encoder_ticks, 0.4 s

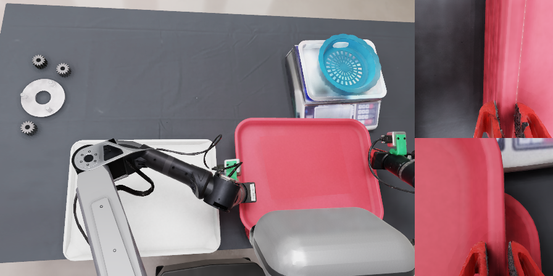R joints 18 89 -41 -53 -55 68, 359 -441 158, 59 -2 -81, -3 -100 0, 10. L joints -24 158 -38 31 80 -118, 253 0 155, 7 -40 -92, -2 -92 39, 9. Camera 183 206 1010, 27 -14 -95, -7 -99 13
2255,3056,1577,1443,1419,2827,10,1769,3846,1614,2399,2958,700,9

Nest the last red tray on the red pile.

2216,3013,1576,1422,1469,2818,0,1804,3893,1617,2430,2993,667,0
